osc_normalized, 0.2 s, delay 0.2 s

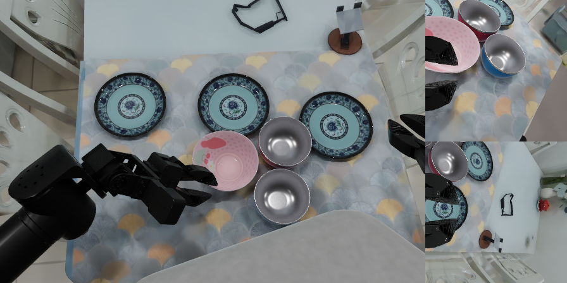R 387 -335 238, 80 21 -56, 28 -96 3, 22. L 325 18 88, -4 -68 -73, -74 52 -44, 22. Camera 146 28 870, 34 -3 -94, -8 -100 0

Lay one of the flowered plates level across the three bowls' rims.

[0.000, 0.000, 0.000, 0.000, 0.000, 0.000, 0.51, 0.000, 0.000, 0.007, 0.000, 0.000, 0.000, 0.51]
